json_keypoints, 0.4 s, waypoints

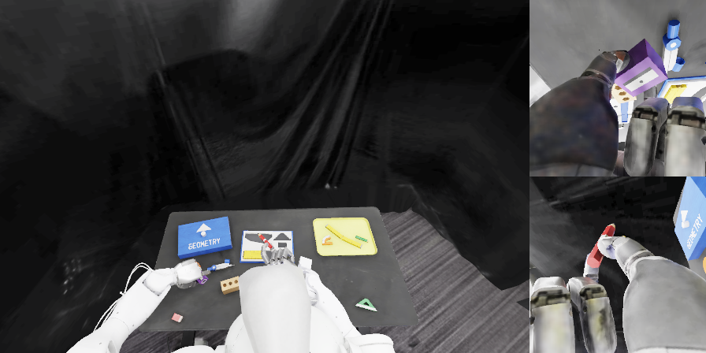R 421 10 290, 95 30 8, 23 -48 -85, 9, tips -40 -88 194, -40 -103 194, -22 -77 99, -3 -78 93, 16 -85 82. L 384 315 100, 26 -11 -96, 62 -75 25, 31, tips -50 72 198, -50 113 197, -28 75 100, -8 77 94, 9 86 86. Camera -46 25 1231, 66 -2 -75, -7 -100 -3
{"right": {"points": [307.2, -26.7, 280.0, 417.9, 16.7, 301.8, 424.4, 2.8, 277.3], "thumb": [-39.8, -87.7, 193.6], "index": [-39.8, -102.8, 193.9], "middle": [-22.3, -77.0, 98.6], "ring": [-2.7, -78.2, 93.2], "little": [15.9, -85.1, 82.5]}, "left": {"points": [352.7, 328.0, 215.2, 399.6, 296.1, 106.5, 368.0, 334.2, 93.7], "thumb": [-49.7, 72.1, 197.6], "index": [-49.9, 113.2, 196.9], "middle": [-27.5, 74.8, 99.9], "ring": [-7.8, 76.7, 94.0], "little": [9.4, 86.0, 86.1]}}

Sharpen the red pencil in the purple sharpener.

{"right": {"points": [307.2, -26.6, 279.9, 418.9, 14.7, 298.0, 423.4, 5.0, 281.0], "thumb": [-40.3, -87.0, 194.0], "index": [-39.5, -102.1, 193.5]}, "left": {"points": [339.1, 356.4, 166.7, 363.4, 359.9, 48.8, 350.8, 375.4, 48.4], "thumb": [-49.7, 72.0, 197.7], "index": [-49.8, 112.9, 196.8], "ring": [-7.7, 76.6, 94.1]}}
